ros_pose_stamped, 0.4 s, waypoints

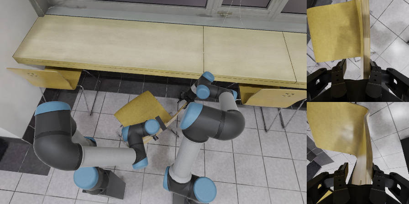R 549 -191 60, -27 45 -85, -54 -80 -25, 42. L 324 7 69, 26 7 -96, -75 -61 -25, 42. Camera -101 -55 1213, 49 5 -87, 10 -99 0
right_pose: {position: {x: 0.5491, y: -0.1913, z: 0.0601}, orientation: {x: -0.929, y: 0.250, z: 0.197, w: 0.190}}
right_gripper: {position: 0.0419}
left_pose: {position: {x: 0.3244, y: 0.0067, z: 0.0687}, orientation: {x: -0.892, y: 0.431, z: -0.102, w: 0.091}}
left_gripper: {position: 0.0421}

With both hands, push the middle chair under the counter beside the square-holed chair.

right_pose: {position: {x: 0.5515, y: -0.1512, z: 0.0626}, orientation: {x: -0.923, y: 0.273, z: 0.191, w: 0.195}}
right_gripper: {position: 0.0418}
left_pose: {position: {x: 0.3373, y: 0.0557, z: 0.0689}, orientation: {x: -0.881, y: 0.452, z: -0.107, w: 0.091}}
left_gripper: {position: 0.0422}
